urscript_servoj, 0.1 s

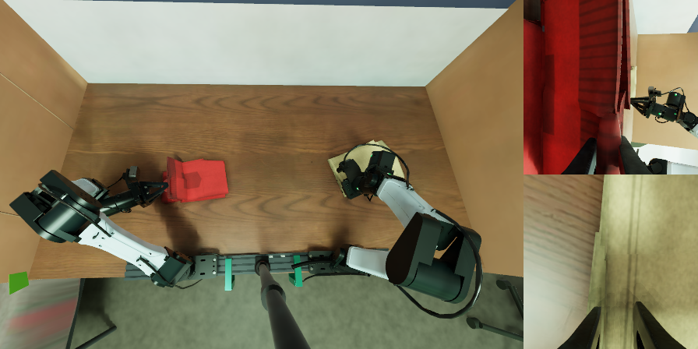R joints -18 88 39 -27 -6 -42, 269 -330 33, 23 1 -97, 38 -92 8, 19. L joints 49 135 71 -90 64 71, 266 339 77, 43 -87 -22, 3 -23 97, 12. Camera 65 30 785, 32 -4 -95, -3 -100 4
servoj([-0.3148, 1.5397, 0.6894, -0.4657, -0.1038, -0.7273]) # right
rq_move(205) # right
servoj([0.8580, 2.3636, 1.2474, -1.5744, 1.1135, 1.2378]) # left
rq_move(225) # left

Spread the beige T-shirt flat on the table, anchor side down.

servoj([-0.3210, 1.5766, 0.6849, -0.4553, -0.1114, -0.7232]) # right
rq_move(207) # right
rq_move(255) # left
